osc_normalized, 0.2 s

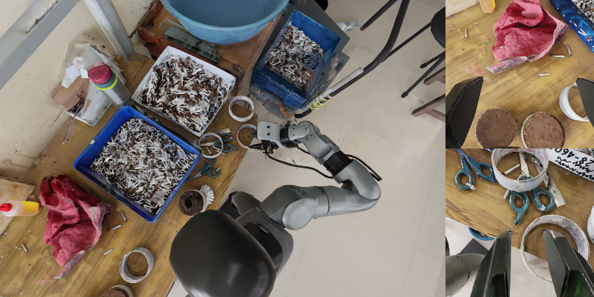R 159 -263 77, 60 46 -65, 61 -79 1, 26. L 214 364 205, 71 -34 -62, -39 -92 4, 82. Camera 92 -36 794, 16 -20 -97, -75 -66 1

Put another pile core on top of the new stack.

[-0.008, -0.026, -0.022, 0.001, -0.001, -0.006, 0.35, 0.000, 0.000, 0.000, 0.000, 0.000, 0.000, -1.00]
